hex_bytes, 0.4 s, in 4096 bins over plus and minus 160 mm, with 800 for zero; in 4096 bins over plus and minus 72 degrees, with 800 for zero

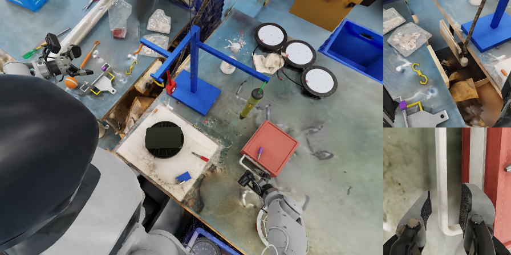R 300 933 68, -14 78 61, 59 -42 68, 32. L -440 683 522, 82 27 51, 53 -2 -85, 121. Camera 992, 0 95 31, 100 0 0

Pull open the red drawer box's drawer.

83072B8AC7FF8007FFBD5800800800800800800000
